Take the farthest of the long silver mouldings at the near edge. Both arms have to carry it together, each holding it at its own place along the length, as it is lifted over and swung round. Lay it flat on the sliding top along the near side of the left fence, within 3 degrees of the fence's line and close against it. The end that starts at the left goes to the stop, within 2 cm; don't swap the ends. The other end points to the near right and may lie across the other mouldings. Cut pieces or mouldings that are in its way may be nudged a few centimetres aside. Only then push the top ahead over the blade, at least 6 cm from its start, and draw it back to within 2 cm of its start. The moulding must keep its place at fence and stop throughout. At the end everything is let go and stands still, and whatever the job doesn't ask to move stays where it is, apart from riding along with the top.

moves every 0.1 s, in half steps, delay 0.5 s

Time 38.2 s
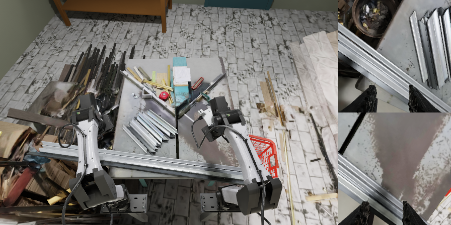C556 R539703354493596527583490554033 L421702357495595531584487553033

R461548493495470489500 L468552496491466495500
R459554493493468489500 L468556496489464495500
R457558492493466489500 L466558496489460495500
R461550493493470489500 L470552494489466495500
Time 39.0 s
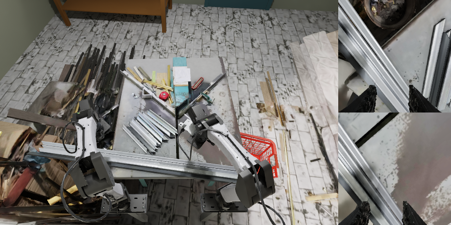C556 R523718352493598519562489578033 L413717359494597522562487577033

R459558487491466489500 L469562488485462494500
R463552487491468489500 L473554488487466494500
R459556487491468489500 L472560486485464494500
R455554490493466489500 L472562486485462494500
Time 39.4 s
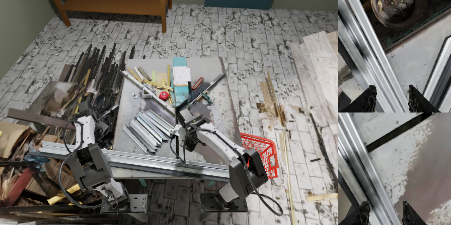C556 R514726350495599513547491588033 L410726360495599516548489587033

R461544493495470491500 L478554485487468494500
R466544498497474494500 L479556487487472494500
R473538505499480496500 L483552488490478497500
R473540505499482496500 L486556486488480496500
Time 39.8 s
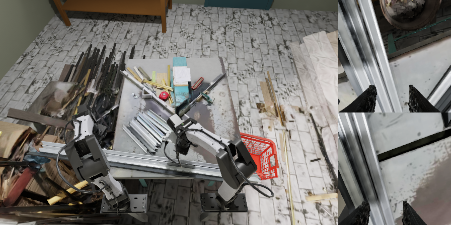C556 R507735349497600508534493594033 L406733360497599511534491594033

R479528503499486496500 L490544483490484497500
R485522504500490498500 L494540483490488497500
R491518507502492500500 L496536481492492499500
R493522505502494498500 L499540480490494497500
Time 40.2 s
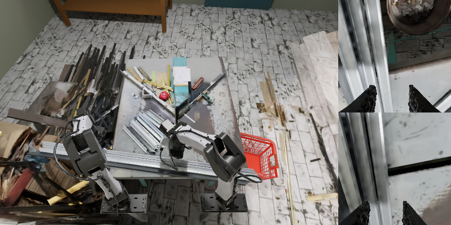C556 R502744347500600504521496598033 L403741361498600507521494598033

R498526498498494498500 L499538478490494497500
R503528492497494496500 L499534480490494497500
R507524489497494494500 L499528480490494499500
R510526485495494493500 L501528480490496499500
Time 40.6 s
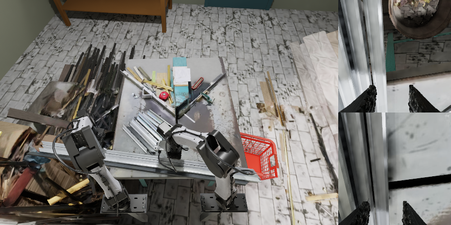C556 R499749347500600504517496598033 L401746362498600507516494599033

R512528485495494493500 L501530478490496497500
R512528485495496493500 L501530476490496497500
R512524483493496493500 L501526476490496497500
R512518483495496493500 L501520476490496497500
